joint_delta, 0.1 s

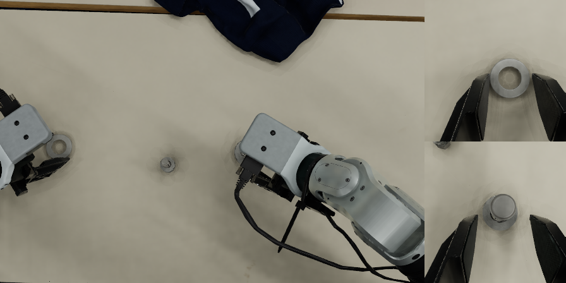R joints -57 -44 35 -12 46 69 20, 308 -51 45, 32 52 -79, 85 -53 0, 43. L joints -50 65 -36 25 -25 21 -61, 326 229 16, 29 -47 -83, -84 -55 2, 35. Camera 241 10 683, 13 0 -99, -3 -100 0

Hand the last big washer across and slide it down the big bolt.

R518461460519535467573500 L535551561439435471490465
